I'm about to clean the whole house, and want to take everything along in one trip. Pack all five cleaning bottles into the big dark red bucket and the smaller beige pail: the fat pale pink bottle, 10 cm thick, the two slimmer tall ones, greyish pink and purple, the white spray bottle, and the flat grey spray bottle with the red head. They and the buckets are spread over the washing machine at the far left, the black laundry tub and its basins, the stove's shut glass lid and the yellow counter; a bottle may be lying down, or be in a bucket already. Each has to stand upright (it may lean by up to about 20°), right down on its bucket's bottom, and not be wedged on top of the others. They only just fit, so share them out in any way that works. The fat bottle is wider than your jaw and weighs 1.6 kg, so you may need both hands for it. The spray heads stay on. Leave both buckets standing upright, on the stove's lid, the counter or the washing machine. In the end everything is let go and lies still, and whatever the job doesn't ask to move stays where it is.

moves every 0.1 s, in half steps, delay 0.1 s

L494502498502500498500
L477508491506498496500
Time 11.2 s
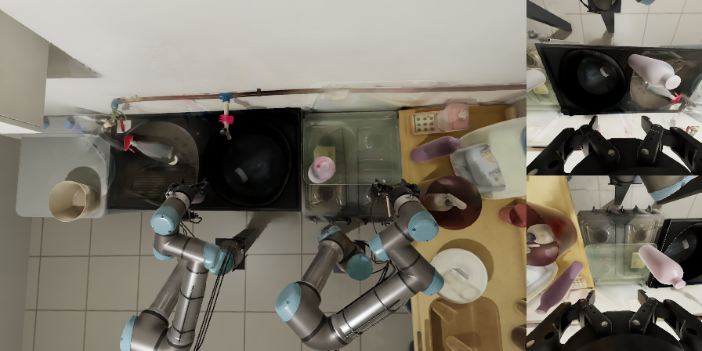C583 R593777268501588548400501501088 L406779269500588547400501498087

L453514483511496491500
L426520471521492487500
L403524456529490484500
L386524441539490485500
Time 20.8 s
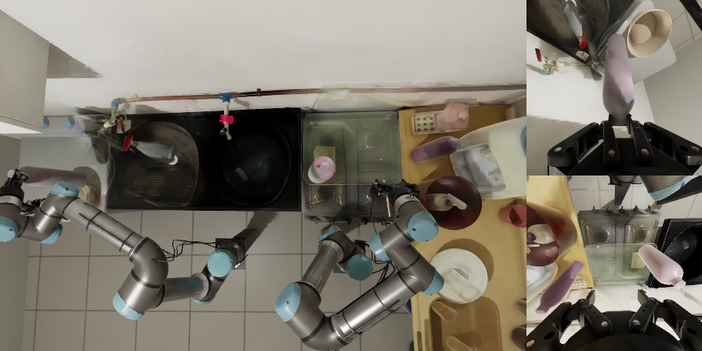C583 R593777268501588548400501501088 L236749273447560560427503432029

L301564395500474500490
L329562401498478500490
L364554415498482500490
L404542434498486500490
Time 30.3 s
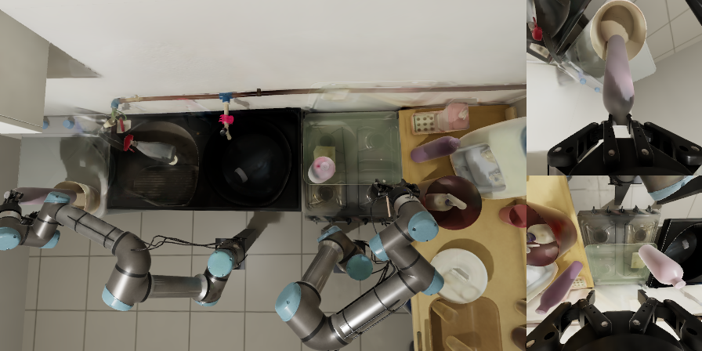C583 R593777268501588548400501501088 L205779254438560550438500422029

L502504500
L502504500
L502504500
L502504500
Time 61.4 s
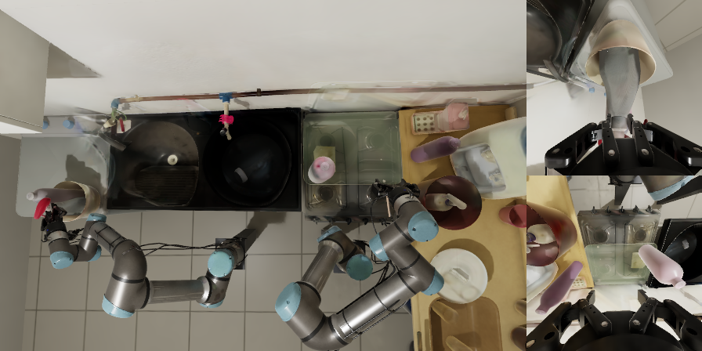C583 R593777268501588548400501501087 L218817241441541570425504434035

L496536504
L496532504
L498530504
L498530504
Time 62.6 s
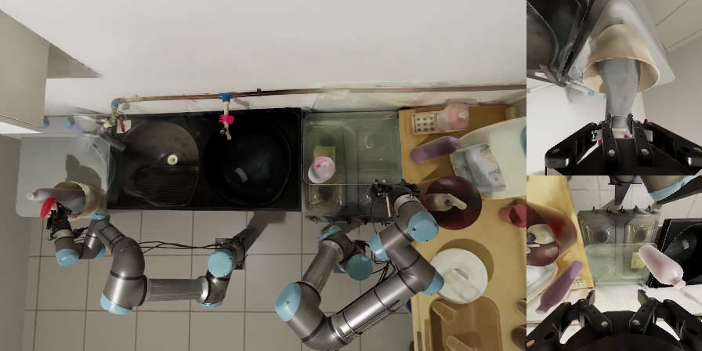C583 R593777268501588548400501501087 L217825242441541570425504434035

L498516502
L498516502
L500514502
L500514502
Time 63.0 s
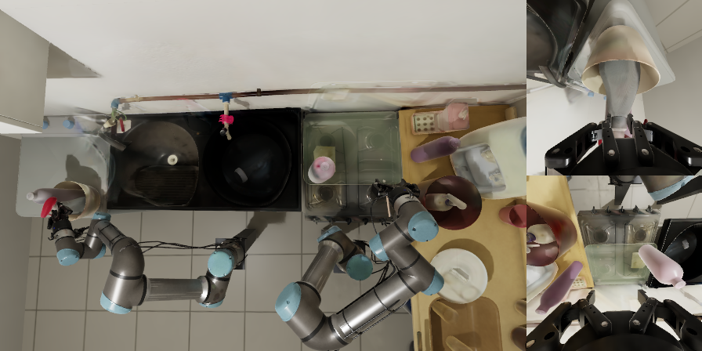C583 R593777268501588548400501501087 L217826242441542570425504434035

L500514502
L500514502
L500516502
L500516502
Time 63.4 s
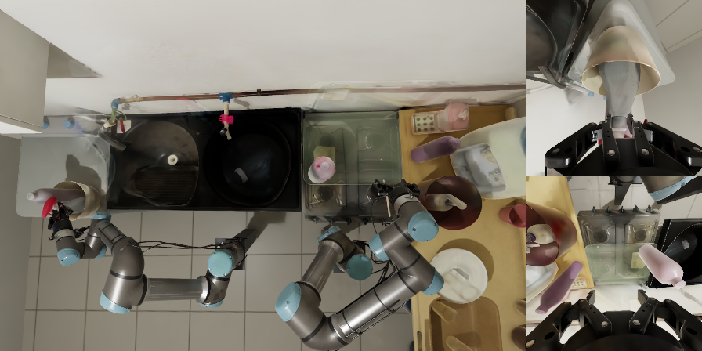C583 R593777268501588548400501501087 L217827242441541570425504434034

L500516500
L500516500
L500514500
L500512500
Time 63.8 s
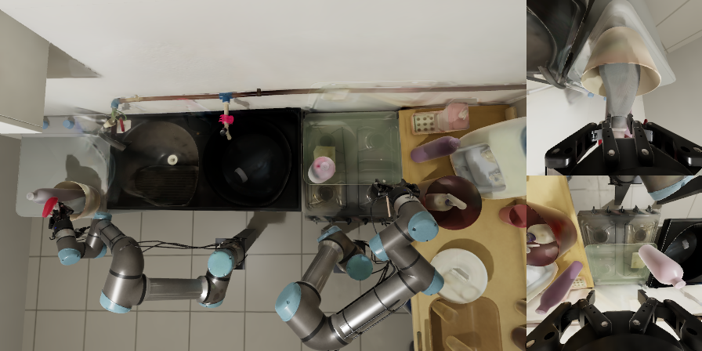C583 R593777268501588548400501501087 L217828242441541570425504434034

L500510500
L500510500
L500508500
L500506500
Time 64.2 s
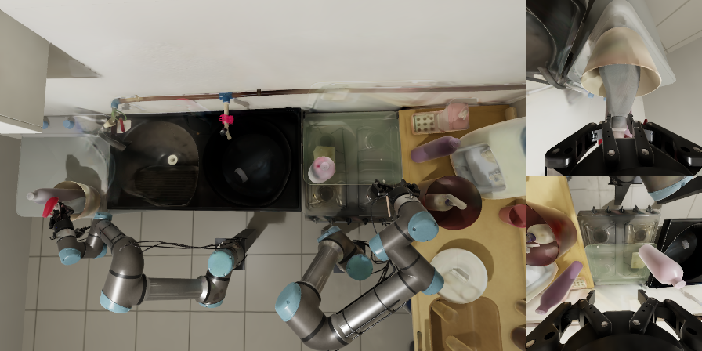C583 R593777268501588548400501501087 L217829242441541570425504434034

L500506500
L500506500
L500506500
L500506500500500498516
L500504500500500498516
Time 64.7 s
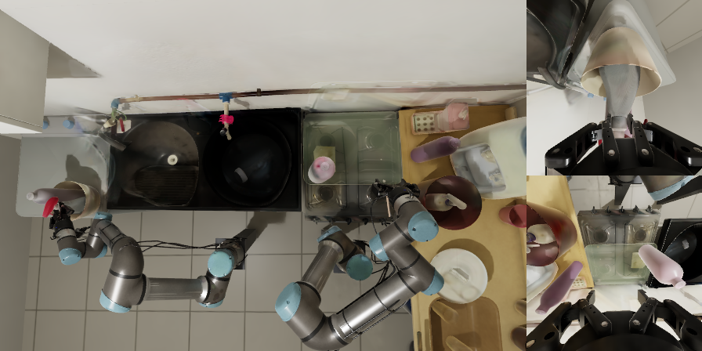C583 R593777268501588548400501501087 L217829242441541570425504434034

L500504500500500498516
L500504500500500498516
L500504500500500498516
hold
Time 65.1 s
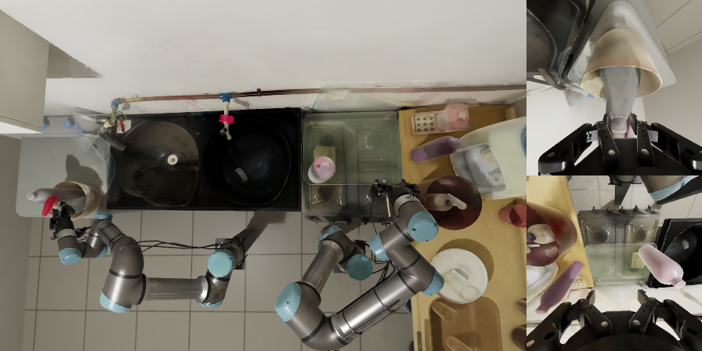C583 R593777268501588548400501501087 L217830242442542570425504434049

hold
hold
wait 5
L505492492
L513488483
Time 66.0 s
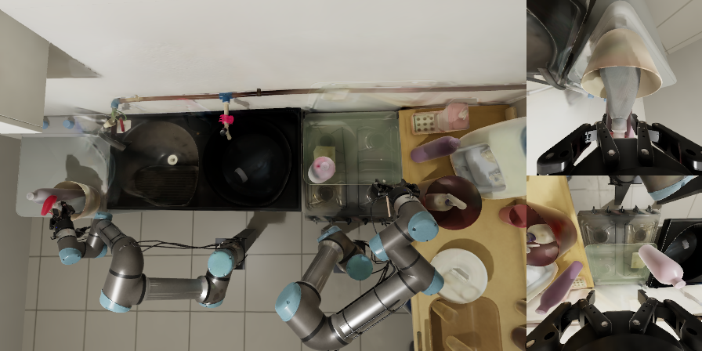C583 R593777268501588548400501501087 L217830242442542570425504434050

L520486475
L526486470
L524488472
L541460453
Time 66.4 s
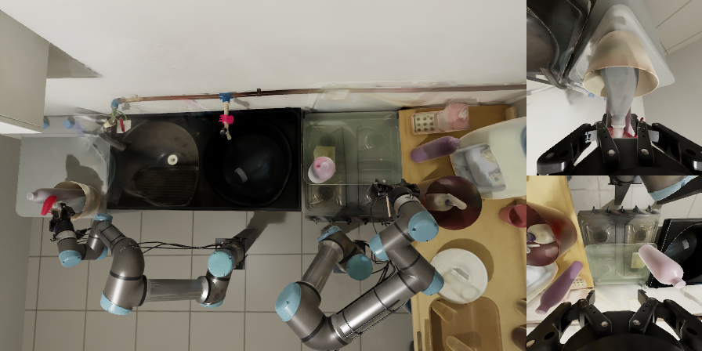C583 R593777268501588548400501501087 L218828240442542570425504434050

L556434434
L561396428500500500509
L561368426500500500509
L552366438500500500513
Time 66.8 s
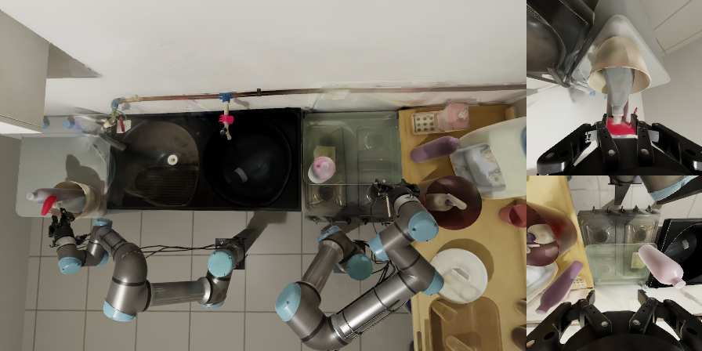C583 R593777268501588548400501501087 L224820233442542570425504434050

L545374447500500500513
L532410464500500500508
L521444477
L511472487
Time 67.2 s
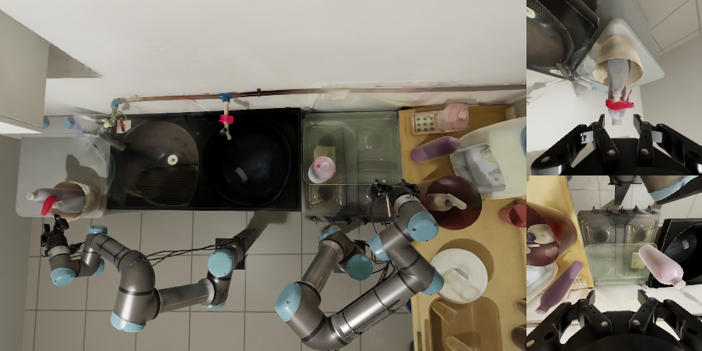C583 R593777268501588548400501501087 L229805227441541570425504434062

L506488494
L504498498
hold
L502504500
